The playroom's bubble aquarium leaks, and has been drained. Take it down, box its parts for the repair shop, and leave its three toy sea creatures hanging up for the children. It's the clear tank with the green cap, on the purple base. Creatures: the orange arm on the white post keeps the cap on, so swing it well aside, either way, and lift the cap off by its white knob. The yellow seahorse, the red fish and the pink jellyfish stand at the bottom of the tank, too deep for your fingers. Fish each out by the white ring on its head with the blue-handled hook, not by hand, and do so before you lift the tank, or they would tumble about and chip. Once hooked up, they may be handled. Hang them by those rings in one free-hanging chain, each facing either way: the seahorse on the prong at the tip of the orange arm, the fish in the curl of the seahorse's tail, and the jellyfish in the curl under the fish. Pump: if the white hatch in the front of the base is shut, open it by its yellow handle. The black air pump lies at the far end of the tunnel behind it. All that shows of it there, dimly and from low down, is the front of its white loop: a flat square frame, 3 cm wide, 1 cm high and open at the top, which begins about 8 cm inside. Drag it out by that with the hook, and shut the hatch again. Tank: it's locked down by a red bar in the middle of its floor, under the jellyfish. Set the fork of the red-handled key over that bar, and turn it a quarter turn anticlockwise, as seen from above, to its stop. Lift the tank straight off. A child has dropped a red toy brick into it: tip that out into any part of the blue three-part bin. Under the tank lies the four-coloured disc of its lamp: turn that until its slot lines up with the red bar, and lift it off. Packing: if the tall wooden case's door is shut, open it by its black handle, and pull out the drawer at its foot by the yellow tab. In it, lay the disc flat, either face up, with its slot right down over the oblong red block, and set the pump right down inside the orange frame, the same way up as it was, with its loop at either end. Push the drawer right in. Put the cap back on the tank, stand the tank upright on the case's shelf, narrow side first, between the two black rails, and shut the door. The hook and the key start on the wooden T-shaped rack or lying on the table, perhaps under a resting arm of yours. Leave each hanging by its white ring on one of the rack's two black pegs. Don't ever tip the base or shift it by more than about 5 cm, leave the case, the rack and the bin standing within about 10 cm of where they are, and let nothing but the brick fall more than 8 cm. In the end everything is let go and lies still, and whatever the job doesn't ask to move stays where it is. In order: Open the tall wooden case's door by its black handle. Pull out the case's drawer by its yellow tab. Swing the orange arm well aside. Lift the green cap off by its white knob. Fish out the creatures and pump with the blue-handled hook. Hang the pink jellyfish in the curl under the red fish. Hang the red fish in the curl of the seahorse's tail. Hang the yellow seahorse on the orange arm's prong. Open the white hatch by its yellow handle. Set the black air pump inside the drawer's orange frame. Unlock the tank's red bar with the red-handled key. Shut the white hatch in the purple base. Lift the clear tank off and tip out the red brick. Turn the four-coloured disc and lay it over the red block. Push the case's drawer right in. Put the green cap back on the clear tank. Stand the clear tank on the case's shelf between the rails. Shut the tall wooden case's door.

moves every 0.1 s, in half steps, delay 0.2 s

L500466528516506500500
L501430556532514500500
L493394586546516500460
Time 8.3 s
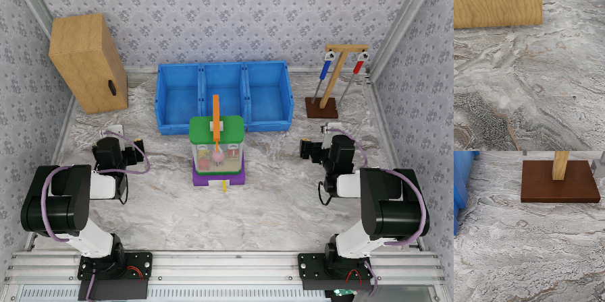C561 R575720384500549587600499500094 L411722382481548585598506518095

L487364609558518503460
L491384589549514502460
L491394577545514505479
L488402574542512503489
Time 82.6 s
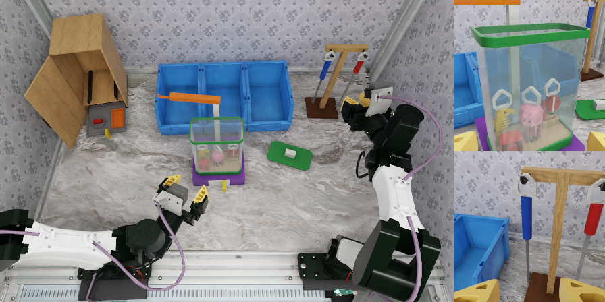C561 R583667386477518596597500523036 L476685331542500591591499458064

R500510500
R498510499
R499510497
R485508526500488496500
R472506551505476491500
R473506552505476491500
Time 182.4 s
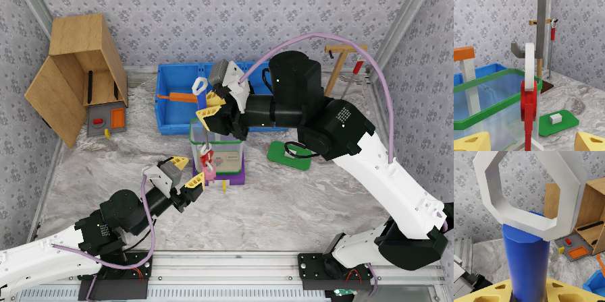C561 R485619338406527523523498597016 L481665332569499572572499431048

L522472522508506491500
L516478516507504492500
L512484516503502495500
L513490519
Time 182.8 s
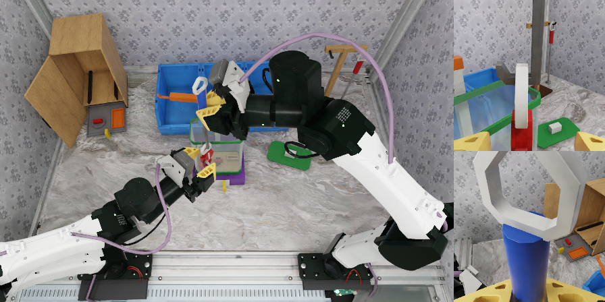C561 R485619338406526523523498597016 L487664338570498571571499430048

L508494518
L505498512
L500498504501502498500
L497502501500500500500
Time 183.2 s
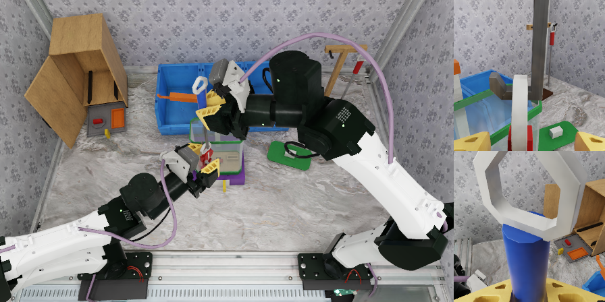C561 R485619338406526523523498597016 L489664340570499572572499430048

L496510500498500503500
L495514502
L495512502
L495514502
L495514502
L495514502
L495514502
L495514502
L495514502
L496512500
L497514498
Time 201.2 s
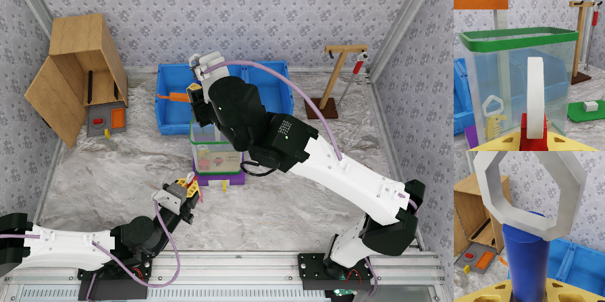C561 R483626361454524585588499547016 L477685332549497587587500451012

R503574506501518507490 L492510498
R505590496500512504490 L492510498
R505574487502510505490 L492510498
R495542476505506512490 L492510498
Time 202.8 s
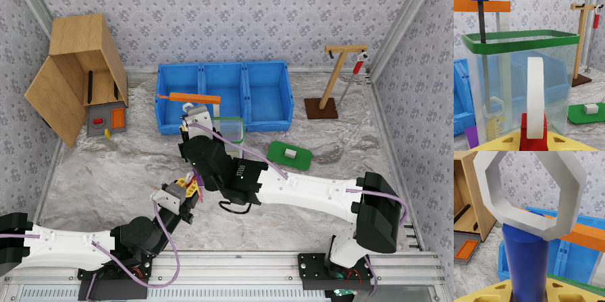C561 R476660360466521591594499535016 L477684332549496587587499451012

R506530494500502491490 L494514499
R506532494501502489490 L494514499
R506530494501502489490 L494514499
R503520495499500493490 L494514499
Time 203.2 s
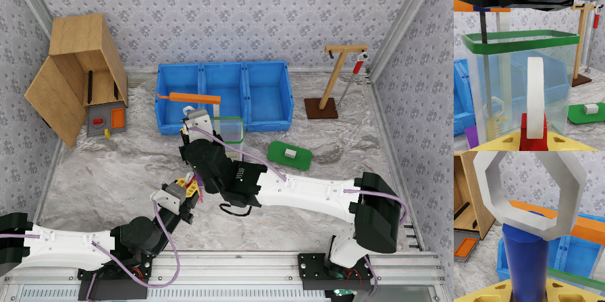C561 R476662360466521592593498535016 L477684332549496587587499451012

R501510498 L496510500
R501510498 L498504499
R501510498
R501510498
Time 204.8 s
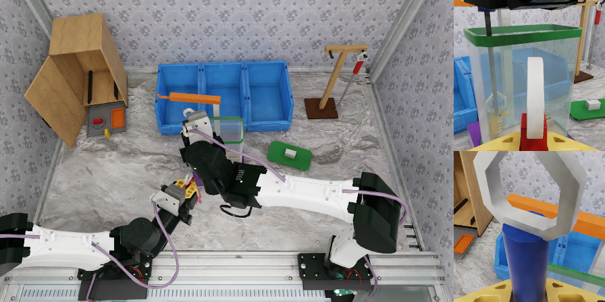C561 R477664359466522591593496536016 L476686332548497587587500452012

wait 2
R510502515496504507490
R518504529492508514490
R517504528493506512490
R521502532491508516490
R521502532493508517490
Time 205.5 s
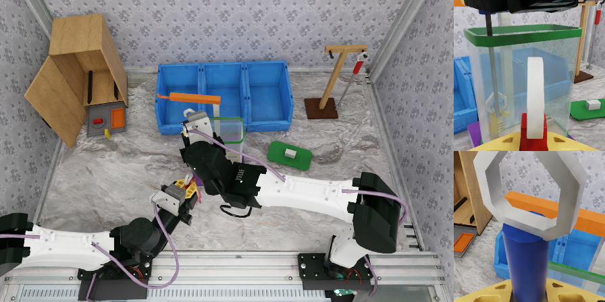C561 R477664360467522592594497535016 L476686332548497587587500452012

R518502529493508517490
R515500527493506517490
R512500523493504517490
R512500523494504515490
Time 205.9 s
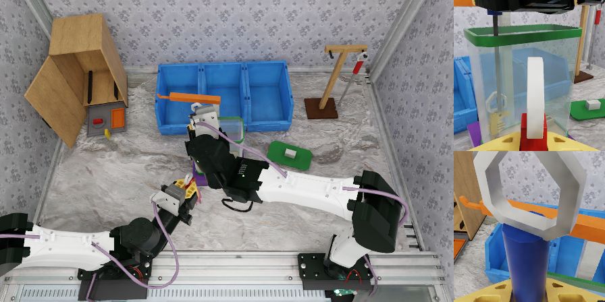C561 R480665364471523593596502530016 L476686332548497587587500452012

R512500523494504515490
R512500520494504515490
R508498514496502511490
R505498507499502506490
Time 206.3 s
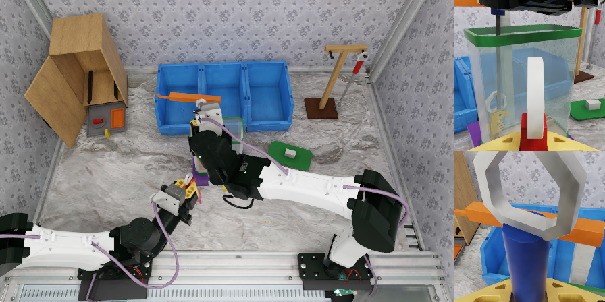C561 R482665366473523593596506526016 L476686332548497587587500452012

R503498506
R503498506
R503498506
R503498506
R503498506
R503498506
R502498505
R503498504
hold
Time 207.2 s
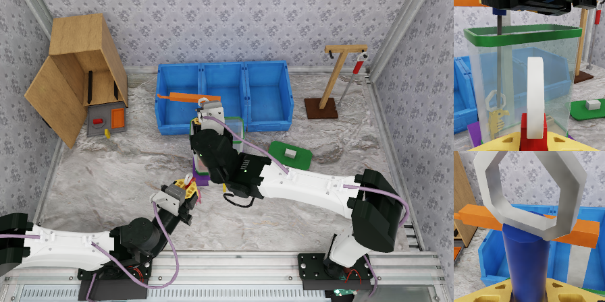C561 R483665367474523594597508525016 L476686332548497587587500452012

hold
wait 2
R504480497501498510490
R509462496503498515490
R516448493504498518490
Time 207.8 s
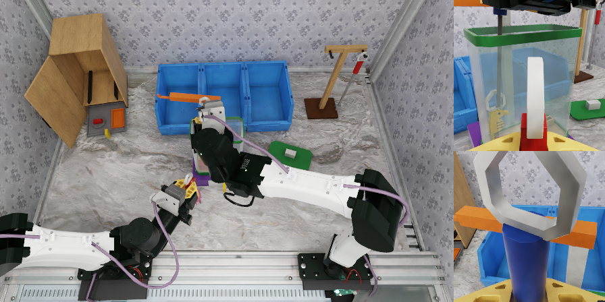C561 R483665368474523594597509525016 L476686332548497587587500452012

R522434489507498520490
R519442490507500516490
R516460493506500510490
R509476496503500506490
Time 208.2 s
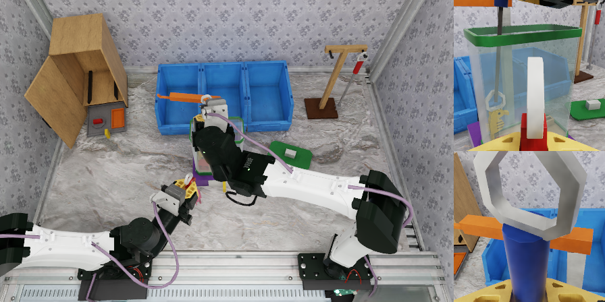C561 R484661367472522594596513525016 L476686332548497587587500452012

R506480497
R506480497
R506480497
R506480497
R506480497
R506480497
R506482497
R506484497
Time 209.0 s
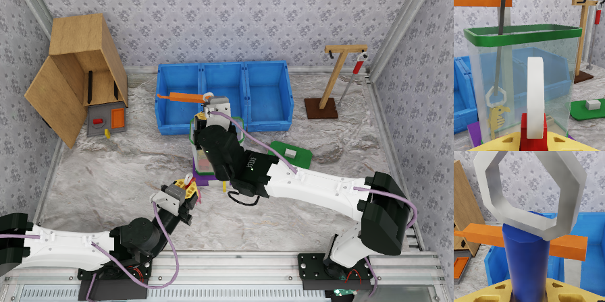C561 R485660367472521594596514525016 L476686332548497587587500452012

R503492499
hold
hold
hold
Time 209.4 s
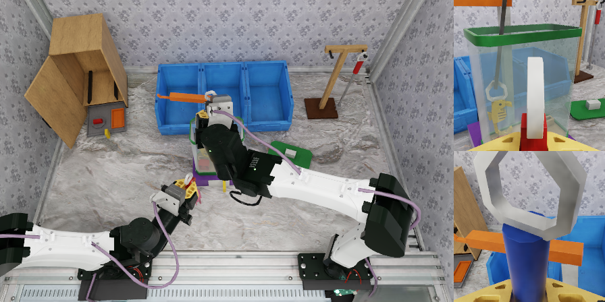C561 R486657367472519594595516525016 L476686332548497587587500452012

hold
hold
hold
hold
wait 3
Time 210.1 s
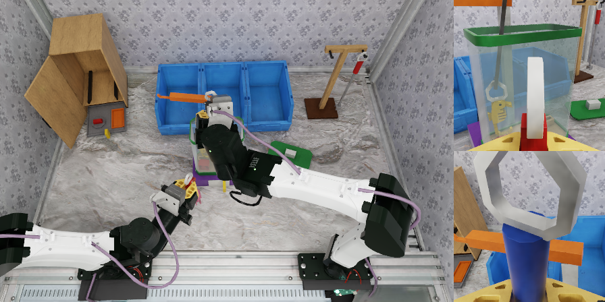C561 R486658367472519594595516525016 L476686332548497587587500452012

hold
hold
R503494495496502482490 L503488504498486492500
R504488489494504467490 L508474507497470485500
R497462485492502457490 L532474504496462486500
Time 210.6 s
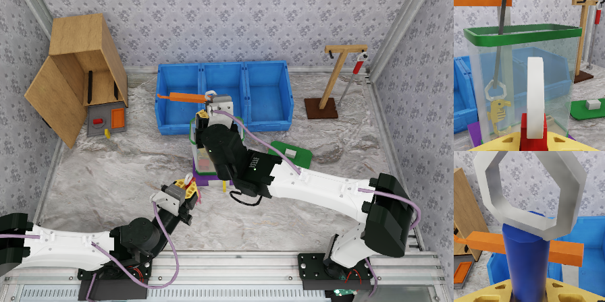C561 R486657367472519594595516525016 L476686332548497588588500452012

R489440482494500453490 L554468503496458486500
R474440476493490455490 L560462499496460482500
R464458475492482457490 L557464497497464480500
R469490478492482461490 L539472499498470483500
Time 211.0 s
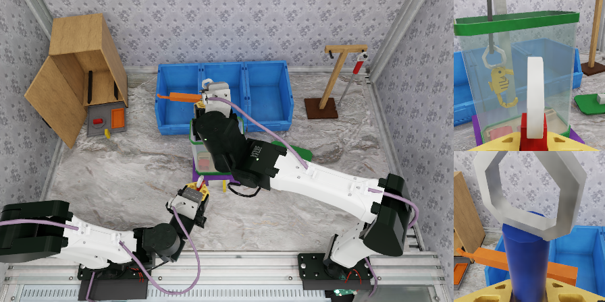C561 R485646366473521594596509525016 L484688331536501593593505464012

R476488482491472467490 L538484498498474487500
R481478485491462472490 L540488497498476492500
R485456487492456477490 L544490495497482494500
R491442491495456481490 L541492496498486495500
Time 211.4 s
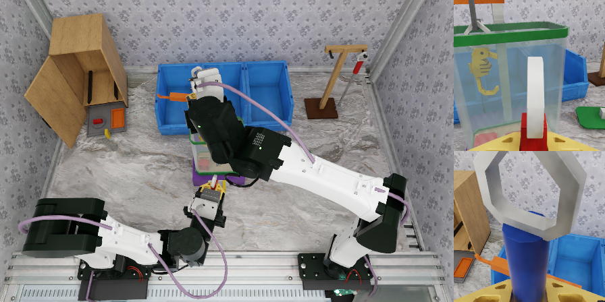C561 R482637364467525591594501533016 L492685330524500597597502476012

R493446487495456481490 L522498501499492497500
R489454482493454480490 L511504504
R490456485493458480490 L506500506
R490462490493462480490 L506498506
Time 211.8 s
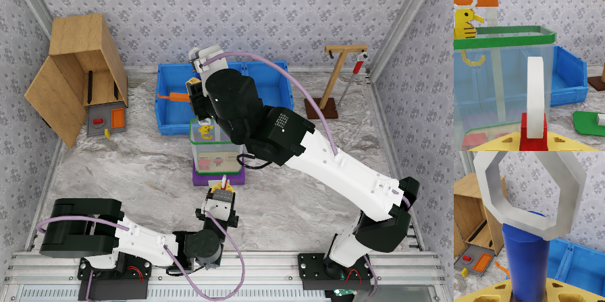C561 R483623364452526584587500550016 L497684329519500598598501481012

R495462488496474486490 L506498506
R500462484500484491490 L506498506
R499476481499490493490 L506498506
R502502460498500492490 L507498504
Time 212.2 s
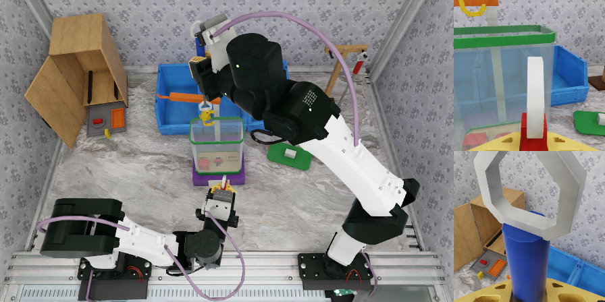C561 R485609363441524577580501561016 L497684329518500598598501482012

R500530438494508490490 L505498503
R500540438493510487490 L503498502
R515522428497514494490
R533506429500522500490
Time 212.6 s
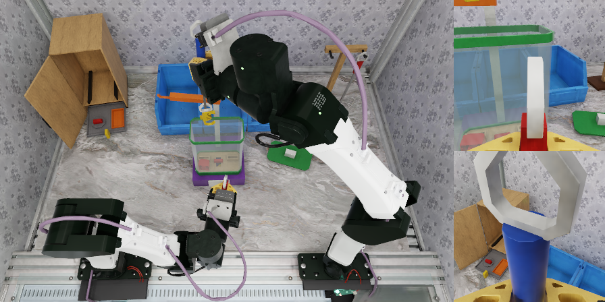C561 R484608357440525576578500562016 L498684329518500598598501482012

R535502446500520500490
R527506451500522500490
R520518461499524497490
R514528471498522495490
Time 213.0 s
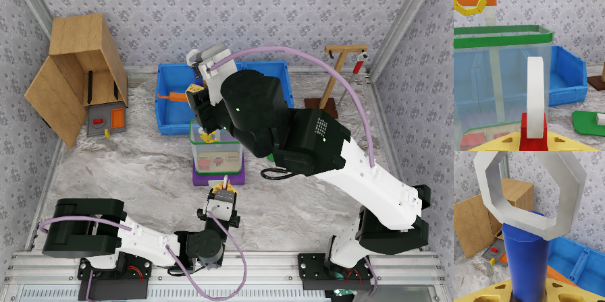C561 R485609345443525578581500559016 L498684329518500598598501482012

R509534480498522492490
R515534497499530493490
R514536499500530491490
R506544497500528488490
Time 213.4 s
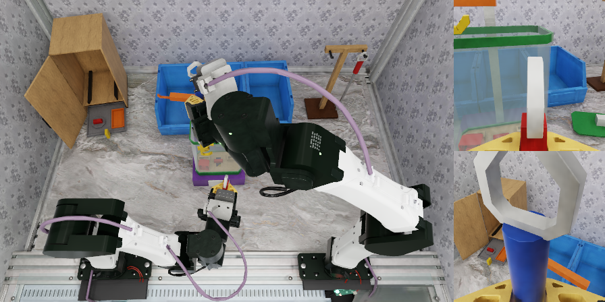C561 R485612341449525582585501552016 L498684329518500598598500482012

R501544498499524486490
R497542501500520484490
R494542499500518484490
R493540496499520486490
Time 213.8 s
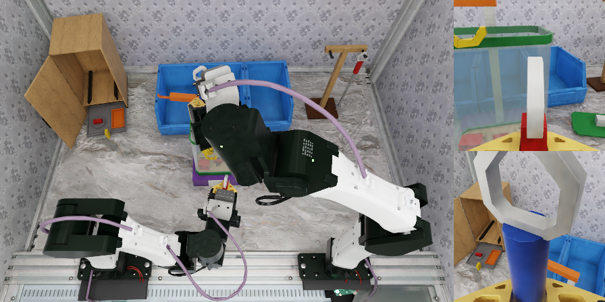C561 R487614341458525587590502542016 L498684329518500598598500482012

R492534493501518487490
R491526492500516488490
R496512495500510491490
R502500497503506495490
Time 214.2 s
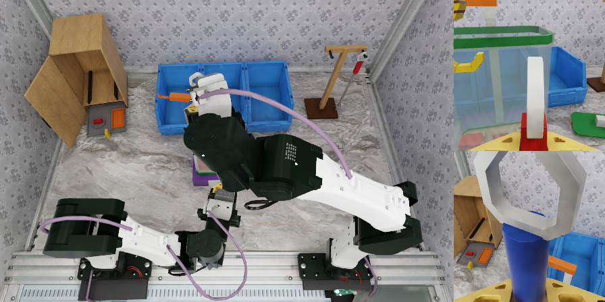C561 R485618341465526590593501536016 L498684329518500598598500482012

R506500497501504494490
R505502498502504492490
R506502497502504492490
R506502497502504492490
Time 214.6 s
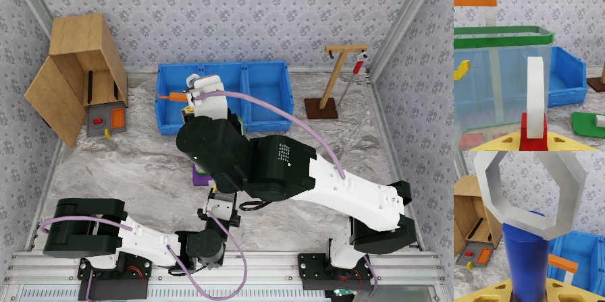C561 R484618341466526590594502535016 L498684329518500598598500482012

R506502497502504492490
R506502497502504492490
R506502497502504492490
R504502497502504492490
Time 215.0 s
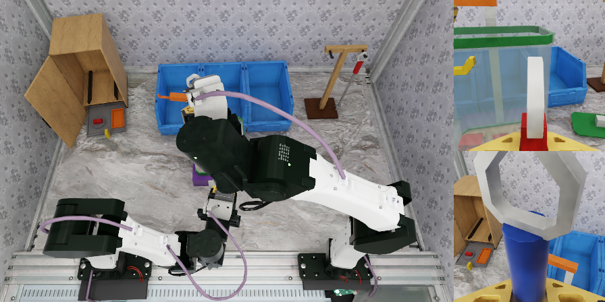C561 R484618341466526590594502535016 L498684329518500598598500482012

R499504497501502494490
R497510498
R494512499
R494512499
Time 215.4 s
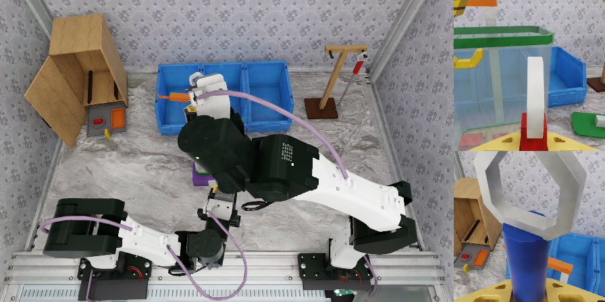C561 R486617341468525591594501533016 L498684329518500598598500482012

R494512499499500493490
R492518498499500493490
R489522496500500491490
R490516497499500493490
R492512498500500496490
R493512501
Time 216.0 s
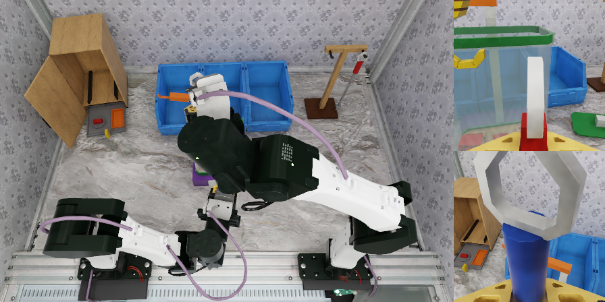C561 R486617341468526591594500533016 L498684329518500598598500482012

R493512501
R493512501
R493512501
R493512501
R493512501
R493512501
R493512501
R493510501
R494508499
R496504500
hold
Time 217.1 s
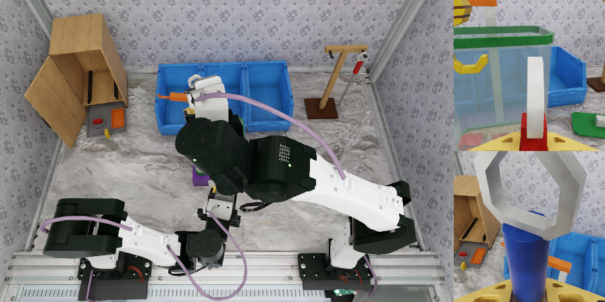C561 R485618341468526591594499533016 L498684329518500598598500482012

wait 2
L501504514499512502500
L502508529501522503500
L496510539500524504500
L493510537500524504500
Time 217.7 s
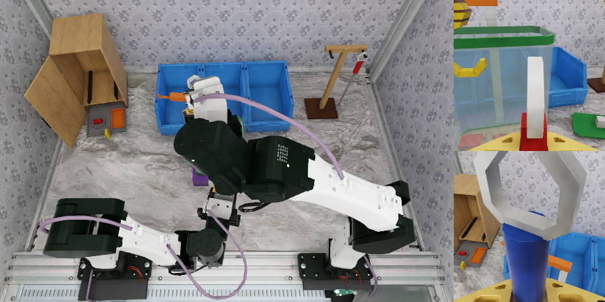C561 R485618341469526591594498533016 L498684331518500598598499482012

L497504521499522502500
L498504512499518502500
L495508509498514503500
L491508509500510504500
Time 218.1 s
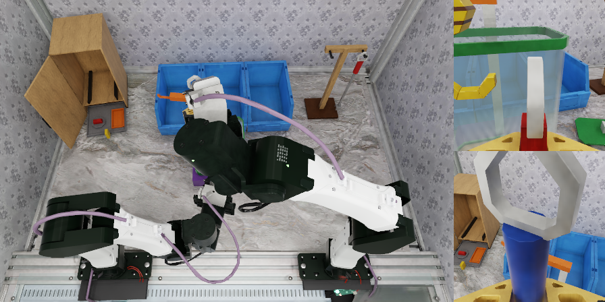C561 R485618341469526591594498533016 L496685338523500597597499477012

L488508509500508504500
L487506507498508503500
L489502503499508502500
L495496497500506500500
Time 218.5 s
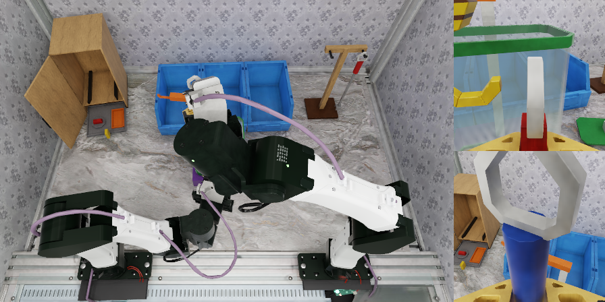C561 R485618341469526591594498533016 L495686340524501597597500476012

L499492493501504498500
L499494493
L499494493
L498494495
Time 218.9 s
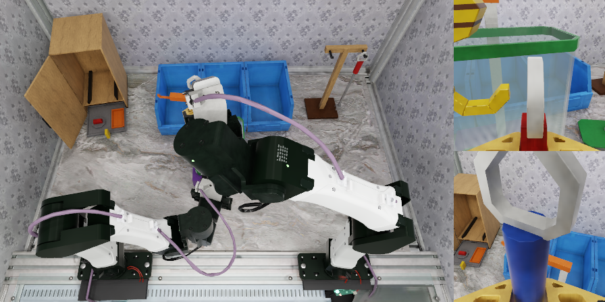C561 R485618341468526591594499533016 L495685341524500597597500476012

L497494494
L497494494
L496496495
L496494495
L496494495
L496494495
L496494495
L496496495
L497496496
L497500496
L497502496
L497502496
L497502496
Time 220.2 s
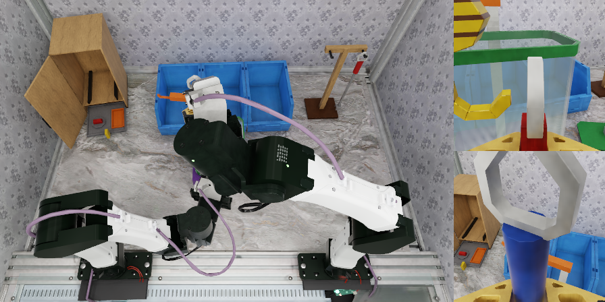C561 R485618341468526591594499533016 L494684341524500597597498476012

L497502496
L497502496
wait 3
L504502497
L504502497
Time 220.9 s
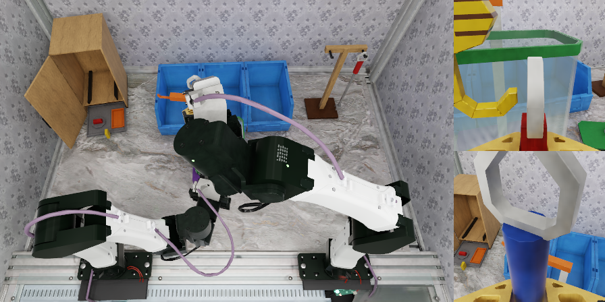C561 R485618341468526591594499533016 L494684341525500597597499475012

L505502498501502503500
L504500497
L503500499
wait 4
L487502502500492500500
L477502503500486500500
L469502506500480500500
L474500506500482500500
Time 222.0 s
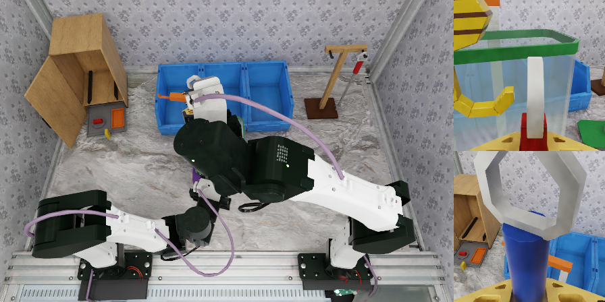C561 R485618341468526591594499533016 L494685341525500597597500475012

L472498505499480497500
L472498505499480497500
L469500506499478497500
L470500504499478497500
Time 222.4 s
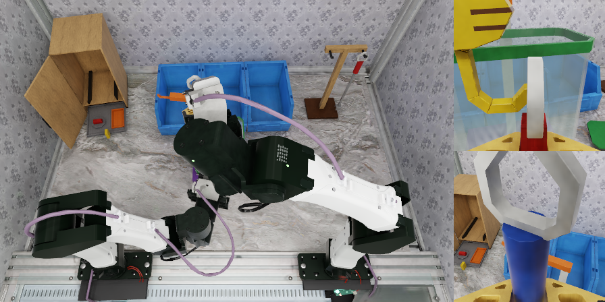C561 R485618341468526591594499533016 L491685341520500598598500480012

L480498503499486497500
L490498501499492497500
L495498502
L495498502
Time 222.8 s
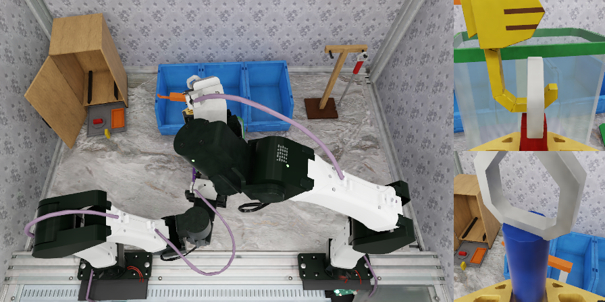C561 R485618341468526591594499533016 L489685342514500599599500486012

L495498502
L495498502
L495500502
L495500502
L496500500
L496500500
hold
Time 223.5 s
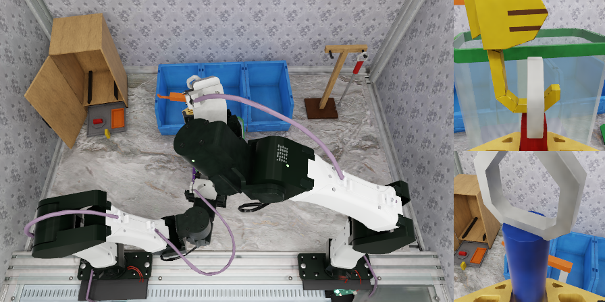C561 R485618341468526591594499533016 L489685342514500599599500486012

L497506501500496500500
L496512500499494502500
L496514500498494503500
L496520500498492503500
L497526501499492506500
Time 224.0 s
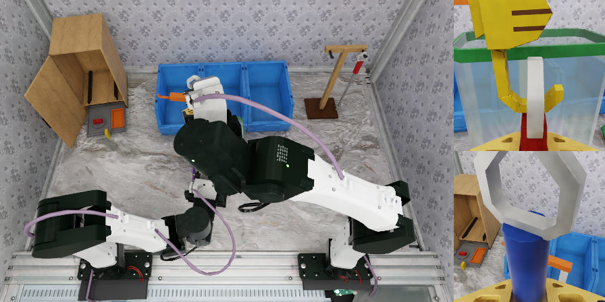C561 R485618341468526591594499533016 L488685342513500599599500487012

L498524499499494506500
L500520500498494503500
L500512500
L500512500499496502540
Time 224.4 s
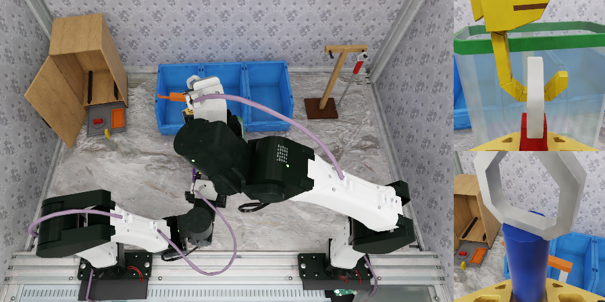C561 R485618341468526591594499533016 L488687342511501599599502489012

L501510498499498502540
L501512498499498502523
L503512499
L501512498
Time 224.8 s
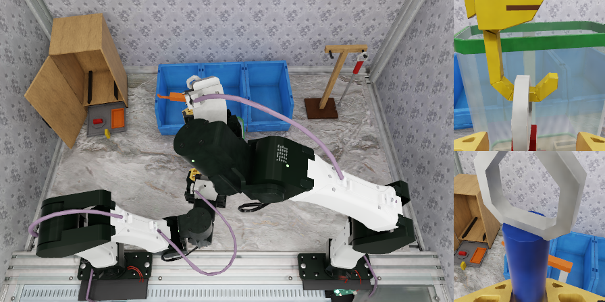C561 R485618341468526591594499533016 L488687342510501599599502490051

L500512500
L501510498
L500510500
L501512498
L500512500
L500510500
L500512500
L500512500
L500512500
L500512500
L500512500
L500510500
L500508500
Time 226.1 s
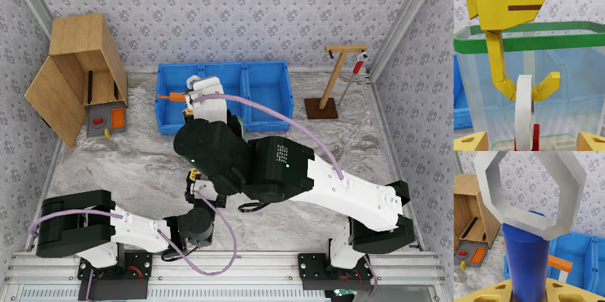C561 R485618341468526591594499533016 L488687342510501599599503490051

L501504498
L501504498
hold
hold
